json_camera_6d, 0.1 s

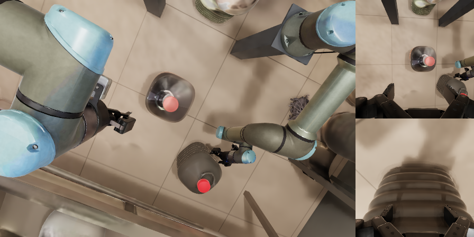R 250 262 1473, -48 17 86, 64 74 21, 88. L -164 -27 544, 6 -17 98, 90 43 2, 87. Camera 1531, 5 22 -97
{"right": {"position": [0.250, 0.262, 1.473], "rotation": [0.602, -0.652, 0.462, 0.641, 0.739, 0.207], "gripper": 0.088}, "left": {"position": [-0.164, -0.027, 0.544], "rotation": [0.426, -0.886, -0.181, 0.903, 0.430, 0.021], "gripper": 0.087}}

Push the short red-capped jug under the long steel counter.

{"right": {"position": [0.254, 0.259, 1.474], "rotation": [0.602, -0.656, 0.455, 0.643, 0.736, 0.211], "gripper": 0.088}, "left": {"position": [-0.165, -0.027, 0.544], "rotation": [0.426, -0.886, -0.183, 0.903, 0.429, 0.022], "gripper": 0.087}}
